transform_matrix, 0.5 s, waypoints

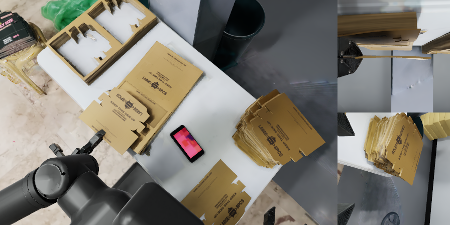R 364 -336 209, 78 20 -59, 26 -97 1, 108. L 103 384 87, 100 7 0, 0 0 100, 3. Camera 152 38 1095, 20 19 -96, 69 -73 0
right matrix: 0.573 0.255 0.779 0.364 0.156 -0.967 0.202 -0.336 0.804 0.005 -0.594 0.209; gripper: 0.108
left matrix: -0.069 -0.002 0.998 0.103 0.998 0.001 0.069 0.384 -0.001 1.000 0.002 0.087; gripper: 0.003

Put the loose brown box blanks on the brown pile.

left matrix: 0.014 -0.005 1.000 0.130 1.000 0.000 -0.014 0.369 0.000 1.000 0.005 0.103; gripper: 0.000
